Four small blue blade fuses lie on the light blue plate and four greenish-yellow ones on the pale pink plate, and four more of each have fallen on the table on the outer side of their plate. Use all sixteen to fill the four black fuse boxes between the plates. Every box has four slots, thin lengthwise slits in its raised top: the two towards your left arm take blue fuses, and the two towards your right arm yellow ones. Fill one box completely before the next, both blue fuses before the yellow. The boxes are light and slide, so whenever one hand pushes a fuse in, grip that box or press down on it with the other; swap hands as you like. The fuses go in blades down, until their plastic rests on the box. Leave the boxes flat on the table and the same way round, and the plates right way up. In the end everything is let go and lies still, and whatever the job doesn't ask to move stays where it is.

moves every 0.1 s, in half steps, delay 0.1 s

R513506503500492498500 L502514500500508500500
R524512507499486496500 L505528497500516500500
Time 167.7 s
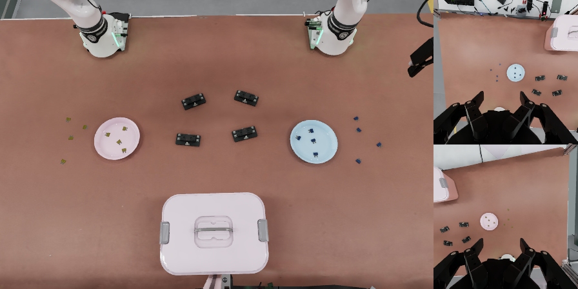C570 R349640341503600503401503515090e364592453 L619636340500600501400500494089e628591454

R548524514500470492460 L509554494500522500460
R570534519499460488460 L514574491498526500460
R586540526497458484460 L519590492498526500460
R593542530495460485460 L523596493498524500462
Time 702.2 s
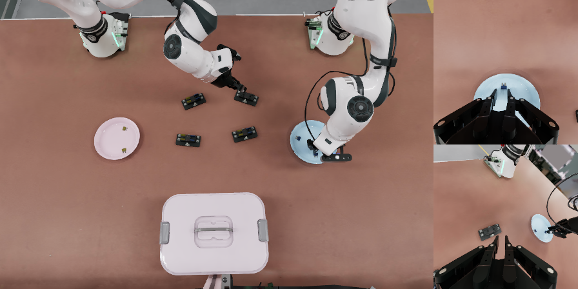C570 R523726388560579512562463431019e397612423 L595754334500600500400500501028e595611424

L493502485
L494504493
L495502497
hold
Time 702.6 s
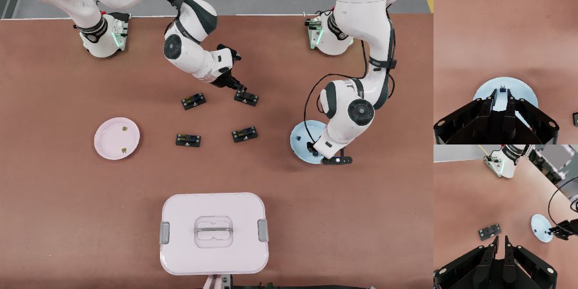C570 R523726388561579512562463431019e397612423 L594754333500600500400500500028e595612423

hold
hold
hold
hold
hold
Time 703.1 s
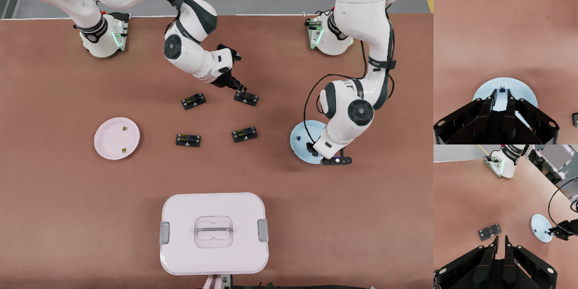C570 R523726388560579512562463431019e397612423 L594754333500600500400500500028e594612423

hold
hold
hold
hold
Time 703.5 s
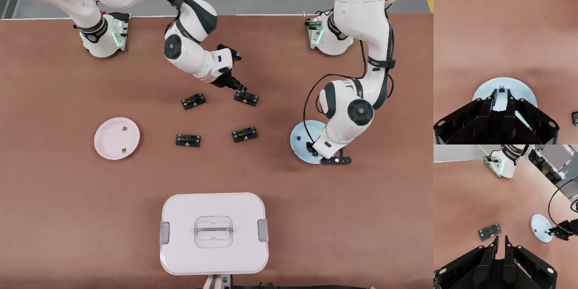C570 R523726388560579512562463431019e397612423 L594754333500600500400500501028e594612424

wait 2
L502510498
L503516495
L505518495
L503520493
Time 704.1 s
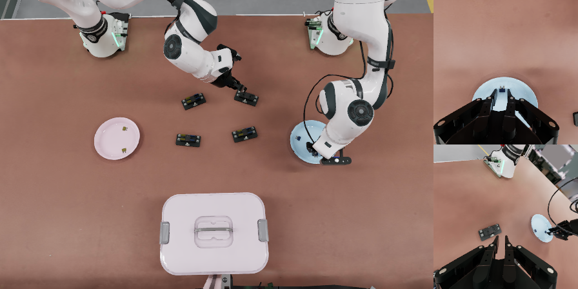C570 R523726388560579512562463431019e397612423 L594755333500600500400500501028e594613423

L502520491
L500518490
L497516488
L497514488
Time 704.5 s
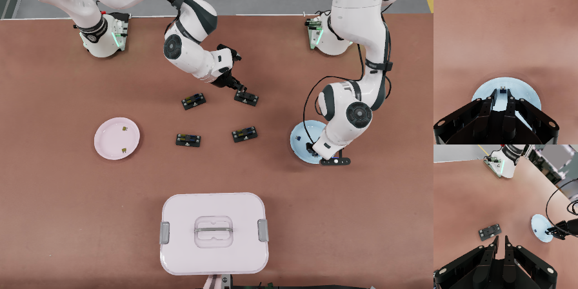C570 R523726389560579512562463431019e397612423 L595758333500600501400500501028e592614422

L497510488
L497508488
L497508488
L498506490
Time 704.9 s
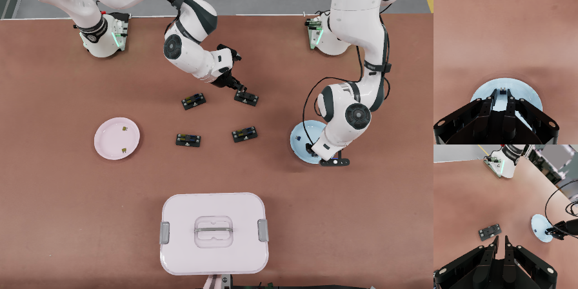C570 R523726389560579512562463431019e397612423 L595759333501600501400501501028e592615421

L498508490
L498508490
L498508490
L498508490
L498508490
L498506490
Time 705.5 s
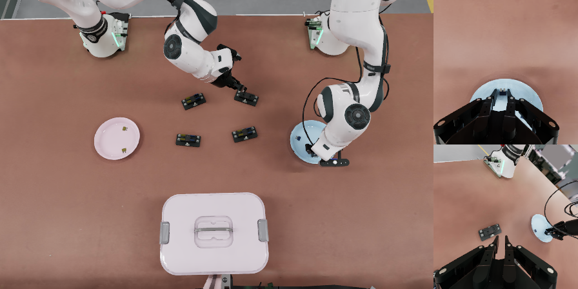C570 R523726389560579512562463431019e397612423 L594760333500600500400500501028e592615421

L499502494
L499500494
L499500496
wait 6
L500494500
L503486503
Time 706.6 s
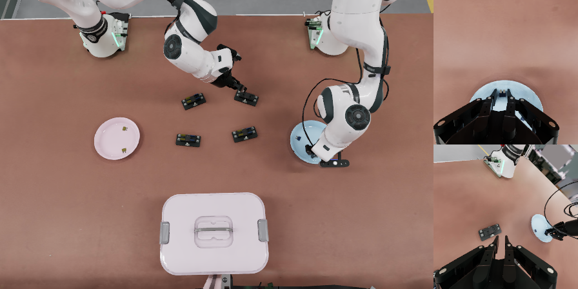C570 R523726388560579512562463431019e397612423 L594760332500600500400500501028e593616420

L500480502500498500500
L498472502
L498472502
L501472506
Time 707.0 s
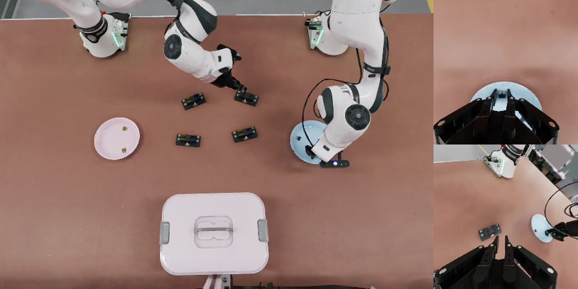C570 R523726388560579512562463431019e397612423 L594759330500600499400500501028e593616420

L503476512
L503480514
L503484516
L502486516
L502488516
L502490516
L502492516
L502496516
L502498516
L502500516
L503500516
L503502516
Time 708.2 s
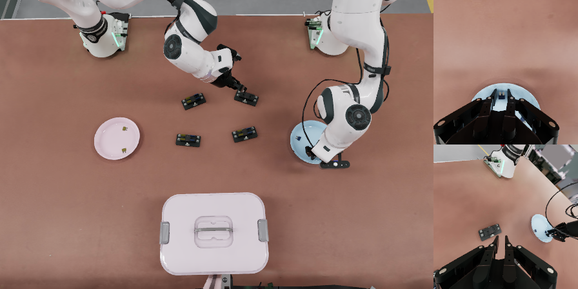C570 R523726388560579512562463431019e397612423 L594759330499600498400499501028e593616420

L503502516
L503502514
L503502514
L505502513
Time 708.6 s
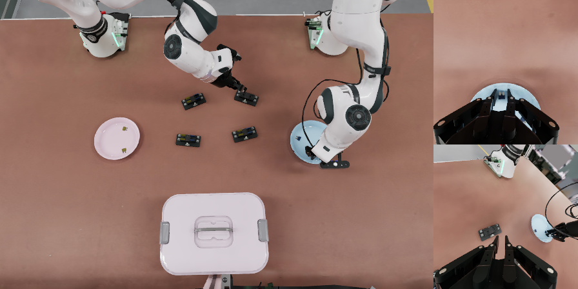C570 R523726389560579512562463431019e397612423 L594759330499600499400499501028e593616420

L505502513
L505502511
L503504512
L503504512
L503502512
L503502512
L503502512
L503502512
L503502512
L503502512
L503502512
L503502512
L503502512
L503502512
L503502512
L502502510
L502502510
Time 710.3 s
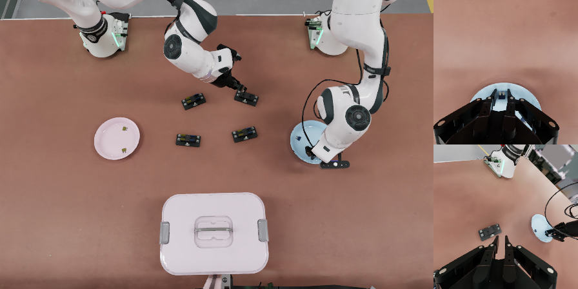C570 R523726389560579512562463431019e397612423 L594760330499600499400499500028e593616420

L502500510502500500472
L502498510502500500472
L502498510502500500473
L504498507502500498484
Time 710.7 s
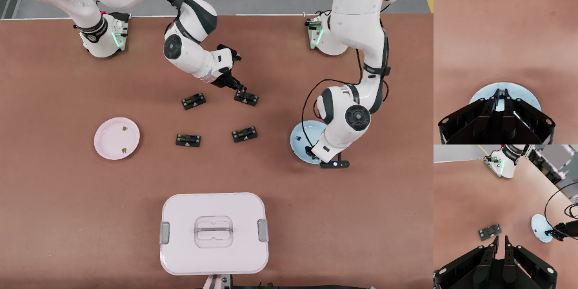C570 R523726389560579512562463431019e397612423 L594760331499600499400499500016e593616420

L504498507502500498484
L504498507502500498484
L503484505
L502472502
L494448508507494505490
L484422512515490511490
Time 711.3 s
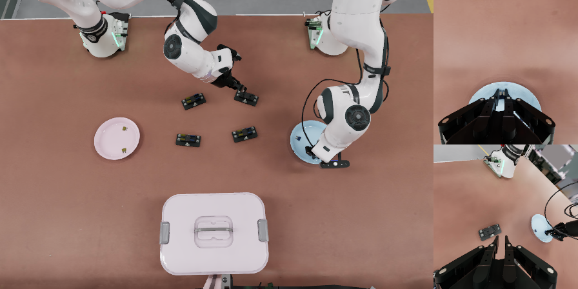C570 R523726389560579512562463431019e397612423 L594760332500600500400500499016e593615420

L460396523523482519490
L441378530526478525490
L427386533526478525490
L424402535523480521490
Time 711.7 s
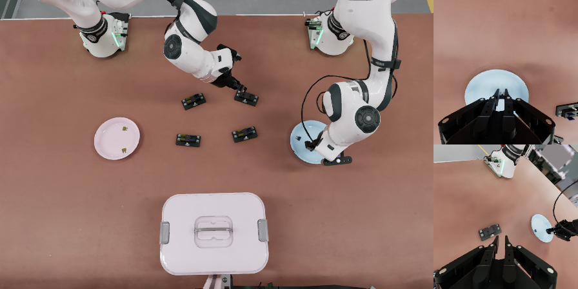C570 R523726389560579512562463431019e397612423 L588750338491599513401492489016e597611423

L426422535523482519490
L422438536522482518490
L416448535523482519490
L411452532523480519490
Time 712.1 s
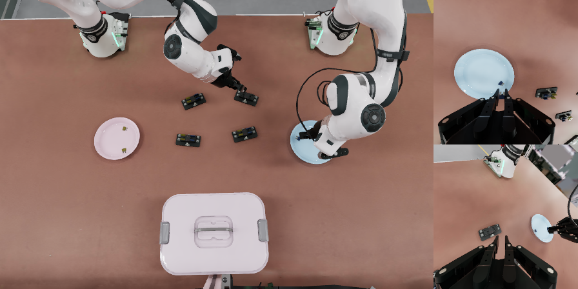C570 R523726389560579512562463431019e397612423 L577741348480594526404486476016e601607426

L411454532523480519490
L411456532523480519490
L411456532523480519490
L409458535525480519490
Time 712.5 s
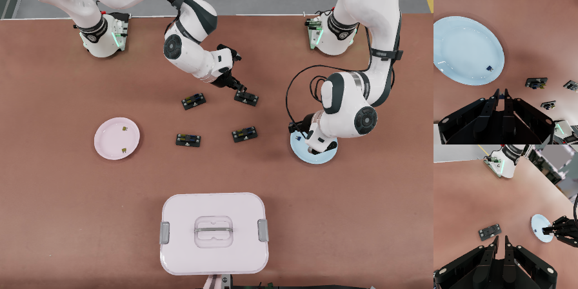C570 R523726389560579512562463431019e397612423 L566739357471588537408484465016e601607427

L407460535525480519490
L409462533527482519490
L409468533527482519490
L409472533526482517490
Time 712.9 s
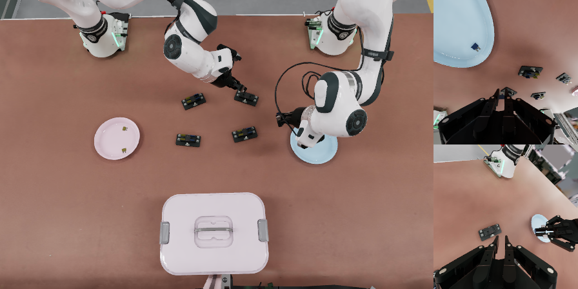C570 R523726389560579512562463431019e397612423 L553736367462580546412484455016e600607427

L410478530526482517490
L410486530528484514490
L411492532530484514490
L414494529530484514490
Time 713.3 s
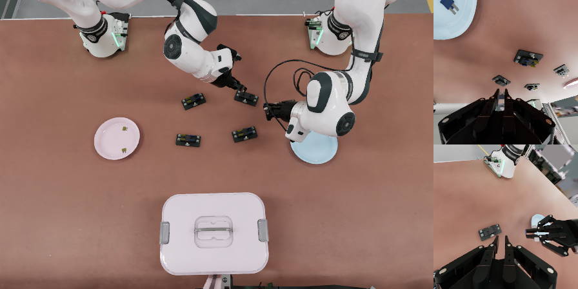C570 R523726389560579512562463431019e397612423 L542734376453570555417487446016e598608426

L421494522532484513490
L429494514530486514490
L438492506527488512490
L450492495521490510490
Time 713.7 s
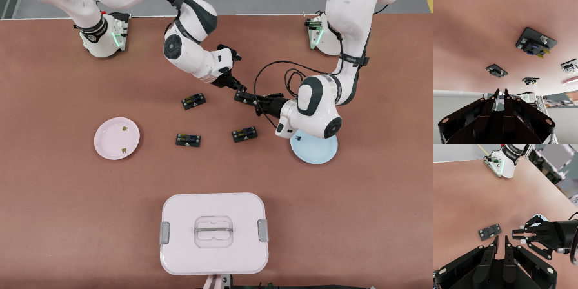C570 R523726389560579512562463431019e397612423 L533735385447558562421493439016e596612423

L455490490521490510490
L458490487521490510490
L460488484519490510490
L463490482517492511490
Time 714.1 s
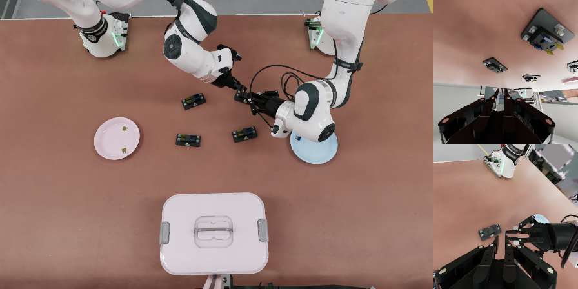C570 R523726389560579512562463431019e397612423 L529735388444551565423498436016e594614421

L465490481517492511490
L470490478512494508490
L470490478512494508490
L469490480512494510490
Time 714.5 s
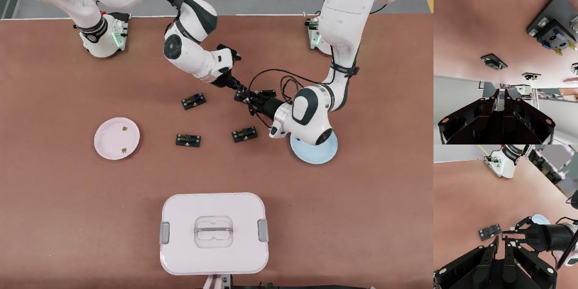C570 R523726388560579512562463431019e397612423 L527736389441544568425502434016e594617418

L471490480510494510490
L474490475508494508490
L479490472504496507490
L481488469501496506490
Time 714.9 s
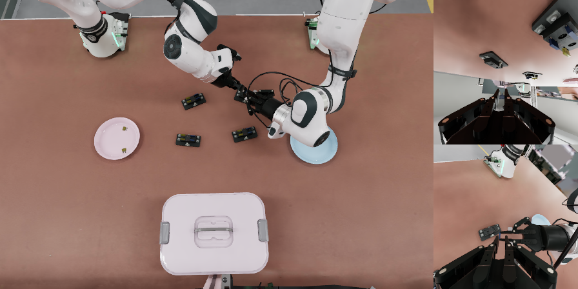C570 R523726388560579512562463431019e397612423 L526736391440540570426505433016e593619416

L481486469499496506490
L479486472499496506490
L481486471499496506490
L481486471499496506490
L481486471499496506490
L481486471499496506490
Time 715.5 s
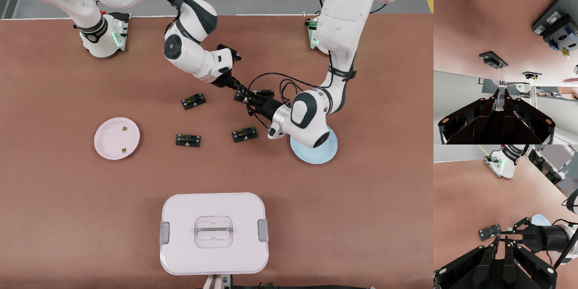C570 R523726388560579512562463431019e397612423 L525736390439539569426505433016e593619416

L484490475
L490494484
L494500491
L497502497
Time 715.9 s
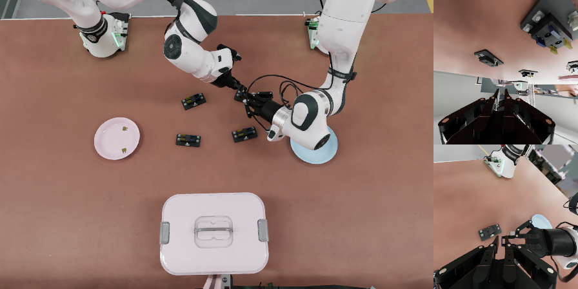C570 R523726388560579512562463431019e397612423 L523734387438538568427503432016e593620415

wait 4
R500506500
R502512500
R502516500
R503520497
R507526496
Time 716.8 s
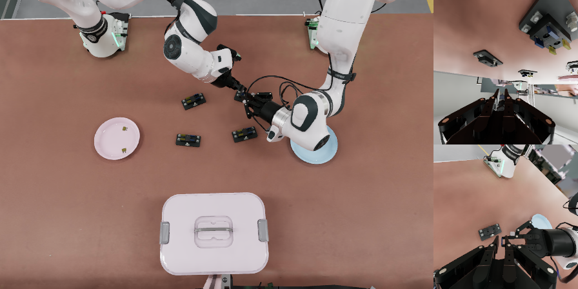C570 R523726388560579512562463431019e397612423 L523734387438538568427503432016e593620415

R508526498
R510526500
R512522499
R514518499
